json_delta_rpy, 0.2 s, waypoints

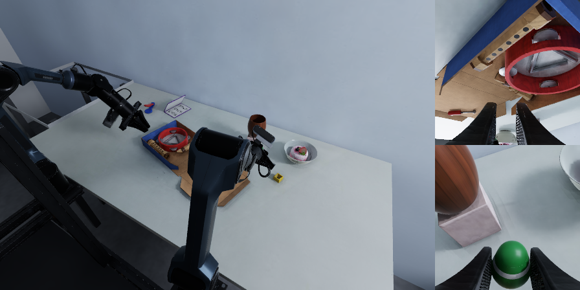R 491 -247 78, 83 5 -55, -12 -96 -27, 29. L 328 174 128, 26 -53 -81, 89 45 0, 16. Camera -109 -429 657, 63 39 -67, 52 -85 0

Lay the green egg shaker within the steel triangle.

{"right": {"position": {"x": 6.6, "y": 38.4, "z": 1.9}, "rotation": {"roll": 5.1, "pitch": 4.4, "yaw": 1.3}, "grip": 0.15}}
